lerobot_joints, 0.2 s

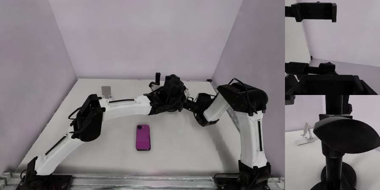R joints 16 126 47 79 -39 -1, 437 -160 113, 57 82 0, 82 -57 1, 16. L joints -64 144 129 3 -49 -103, 408 -144 242, 96 -25 -13, 14 2 99, 74. Camera -175 8 661, 75 0 -66, 1 -100 1
{"right_j1.pos": 16.4, "right_j2.pos": 126.5, "right_j3.pos": 47.2, "right_j4.pos": 78.9, "right_j5.pos": -38.6, "right_j6.pos": -1.5, "right_grip.pos": 17, "left_j1.pos": -63.6, "left_j2.pos": 143.9, "left_j3.pos": 128.7, "left_j4.pos": 3.4, "left_j5.pos": -48.9, "left_j6.pos": -102.7, "left_grip.pos": 79}

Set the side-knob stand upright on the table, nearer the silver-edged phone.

{"right_j1.pos": 16.4, "right_j2.pos": 126.8, "right_j3.pos": 47.3, "right_j4.pos": 78.8, "right_j5.pos": -38.7, "right_j6.pos": -1.6, "right_grip.pos": 3, "left_j1.pos": -63.6, "left_j2.pos": 143.9, "left_j3.pos": 128.9, "left_j4.pos": 2.6, "left_j5.pos": -49.0, "left_j6.pos": -102.2, "left_grip.pos": 99}
